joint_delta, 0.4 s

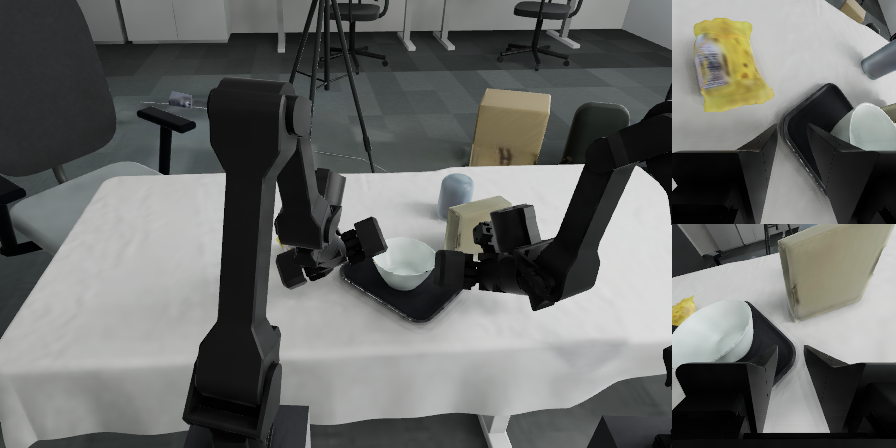R joints 27 120 33 49 6 20, 381 -79 43, 76 26 -60, 16 -96 -21, 30. L joints -12 113 40 24 3 -31, 401 150 45, 63 -20 -75, 16 -91 38, 32. Camera -318 136 612, 83 2 -56, 3 -100 1

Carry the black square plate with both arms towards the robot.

R503425484440502502507 L503437494442502501505
